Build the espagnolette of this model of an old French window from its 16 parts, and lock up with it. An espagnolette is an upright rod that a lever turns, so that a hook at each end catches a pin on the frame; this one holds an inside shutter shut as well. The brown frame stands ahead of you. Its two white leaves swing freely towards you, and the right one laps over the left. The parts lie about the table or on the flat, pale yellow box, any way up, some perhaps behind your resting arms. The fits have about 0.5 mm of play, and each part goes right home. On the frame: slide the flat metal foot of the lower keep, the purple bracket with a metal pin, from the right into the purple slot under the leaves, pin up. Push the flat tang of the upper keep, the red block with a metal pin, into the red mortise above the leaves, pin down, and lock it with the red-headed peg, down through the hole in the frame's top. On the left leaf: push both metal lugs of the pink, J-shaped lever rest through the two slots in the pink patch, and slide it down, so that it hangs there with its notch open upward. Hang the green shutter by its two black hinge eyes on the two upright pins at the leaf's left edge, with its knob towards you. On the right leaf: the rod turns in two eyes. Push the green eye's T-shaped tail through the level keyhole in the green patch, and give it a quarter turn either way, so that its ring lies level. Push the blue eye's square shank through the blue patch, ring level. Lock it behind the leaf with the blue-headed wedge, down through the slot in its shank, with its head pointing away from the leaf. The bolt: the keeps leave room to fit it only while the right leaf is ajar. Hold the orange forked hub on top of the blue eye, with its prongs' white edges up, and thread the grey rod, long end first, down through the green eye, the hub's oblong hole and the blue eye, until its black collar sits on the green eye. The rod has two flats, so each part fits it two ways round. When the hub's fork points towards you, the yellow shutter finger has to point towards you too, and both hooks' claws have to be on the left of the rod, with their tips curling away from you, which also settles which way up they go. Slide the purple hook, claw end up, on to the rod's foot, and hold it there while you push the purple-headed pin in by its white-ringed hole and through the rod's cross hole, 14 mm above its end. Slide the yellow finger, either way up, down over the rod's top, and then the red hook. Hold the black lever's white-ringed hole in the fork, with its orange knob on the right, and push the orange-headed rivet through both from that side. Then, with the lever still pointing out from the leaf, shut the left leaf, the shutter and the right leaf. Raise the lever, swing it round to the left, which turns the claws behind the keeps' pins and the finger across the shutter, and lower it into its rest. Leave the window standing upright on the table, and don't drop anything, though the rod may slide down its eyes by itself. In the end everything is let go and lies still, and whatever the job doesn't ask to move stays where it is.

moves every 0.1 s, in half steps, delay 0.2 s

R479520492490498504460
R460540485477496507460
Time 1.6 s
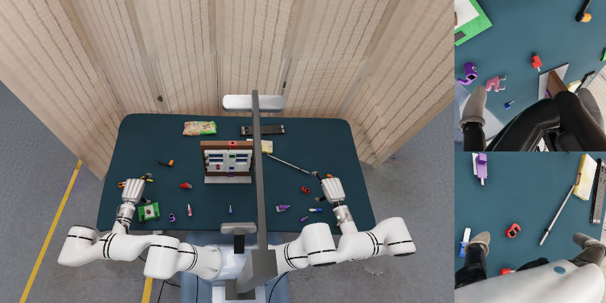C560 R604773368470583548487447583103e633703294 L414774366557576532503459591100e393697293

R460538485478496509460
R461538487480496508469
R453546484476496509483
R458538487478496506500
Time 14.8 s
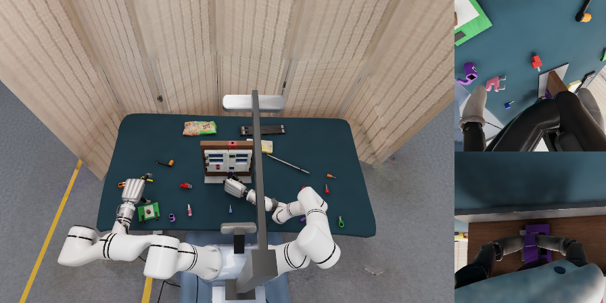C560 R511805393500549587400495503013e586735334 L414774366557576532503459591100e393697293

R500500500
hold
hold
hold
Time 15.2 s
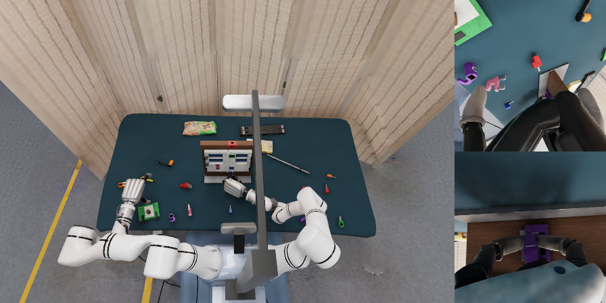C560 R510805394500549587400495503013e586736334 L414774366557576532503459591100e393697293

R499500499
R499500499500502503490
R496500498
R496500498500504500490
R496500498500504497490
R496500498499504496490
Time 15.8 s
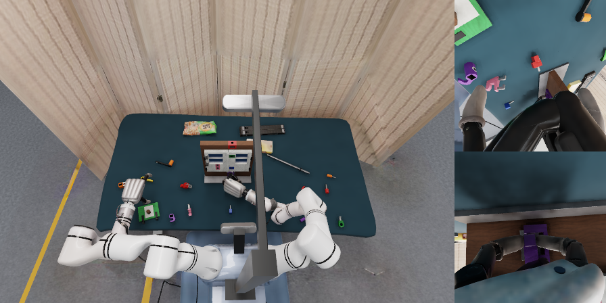C560 R510805394501549587400494504013e585736334 L414774366557576532503459591100e393697293

R496500498499500499490
R496500498500498503490
R493500498
R493500498
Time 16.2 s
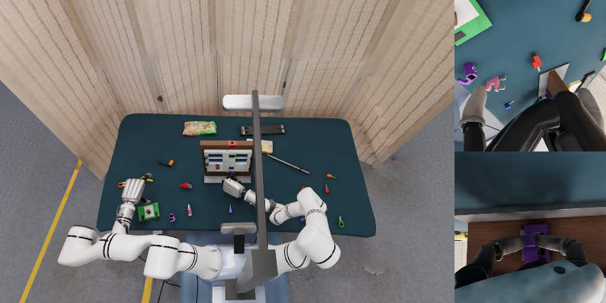C560 R510805394503549587400495506013e586736334 L414774366557576532503459591100e393697293

R493500498
R493500498
R496500498
R496500498
R496500498
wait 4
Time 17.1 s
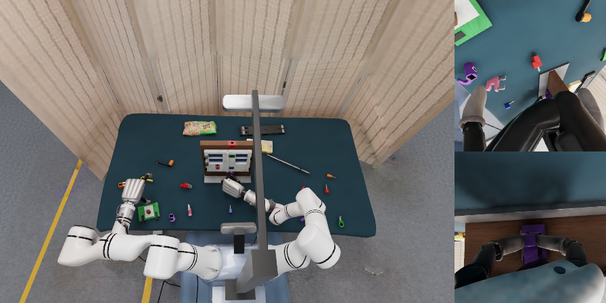C560 R509805394502549587400495506013e585737333 L414774366557576532503459591100e393697293

hold
R499500499500500500528
R499500499500500500528
R499500499499500501519
R504502502499500501506
R506502503
R506502503
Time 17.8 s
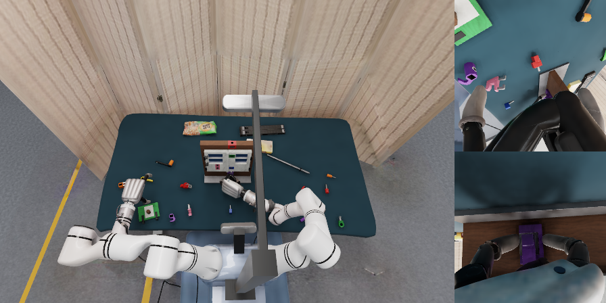C560 R508804393501549587400494505030e585737333 L414774366557576532503459591100e393697293

R504502502
R504504502
R506504503
R506504503
R506502500
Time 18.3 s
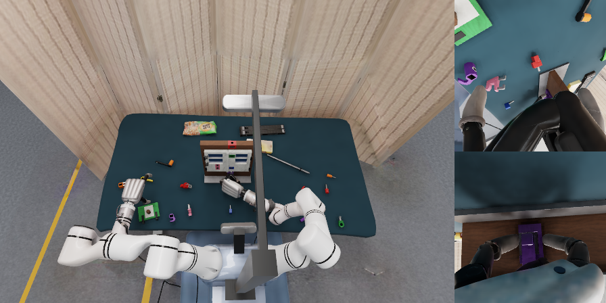C560 R508804393501548587400494504031e584737333 L414774366557576532503459591100e393697293

R506502500
R507504502
R508504503
R508504503
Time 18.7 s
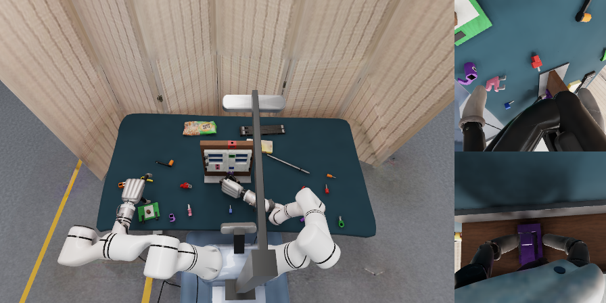C560 R508804393500548587400494504031e584737333 L414774366557576532503459591100e393697293

R507504502
R507504502
R506504503
R506504503
R507504502
R507502502
R507502502
R507504502
R506504503
R506504503
R507504502
R507504502
R507504502
R506504503
R506504503
R506504503
R506502500
R506502500
R506504503
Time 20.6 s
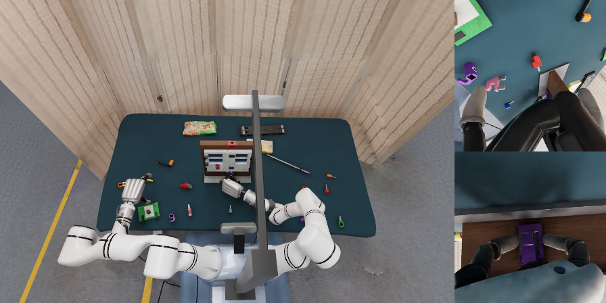C560 R508804393501548588400494504031e584737333 L414774366557576532503459591100e393697293

R506504503
R504504502
R503502500
R504502502
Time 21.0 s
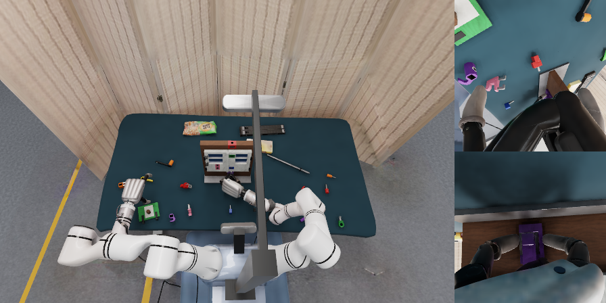C560 R508804393501548587400494504031e585737333 L414774366557576532503459591100e393697293

R504502502
R504502502
R504502502
R508496488499502499500 L519518512493502495460
R510488475 L540538526485502492460
R513484469496506498500 L552546534482504489467
R511492485497506500500 L533526521489502494484
R518496487496508504500 L533526521490502495493
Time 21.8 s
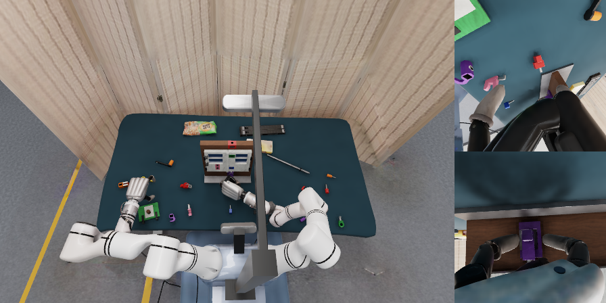C560 R508802389501548588400495504031e587736333 L418779369560576526503466594055e394698296

R526490481497510506500 L541536527485502492500
R528488477497512508500 L554542532482504489500
R522494488498508504500 L534526520489502494500
R530502497495512507496 L534526520487502495500
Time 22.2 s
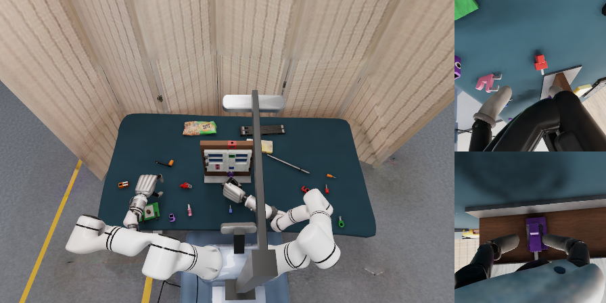C560 R511799385504549587401492509031e592736331 L426786374564575518503475597043e395700302

R544502503495520513500 L543536526483502494500
R552502504495522515500 L557540532481504491500
R534502502497514508500 L534526520489502494500
R534504502497514508500 L536524522489502494500
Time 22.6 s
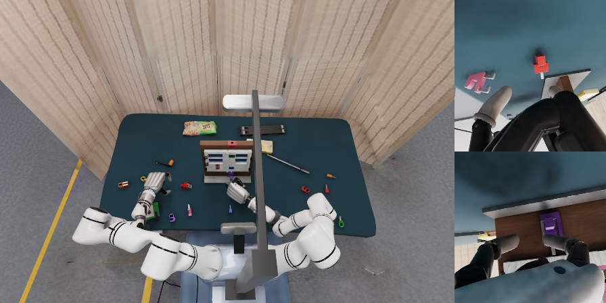C560 R517799384509551585403485519031e595738327 L434793378567573509503485599043e398702309

R541504503495518513500 L544536525483500494500
R551502505495522513500 L558540531479502492500
R532502503497516508500 L537524520487502495500
R542502505495520513500 L515506508
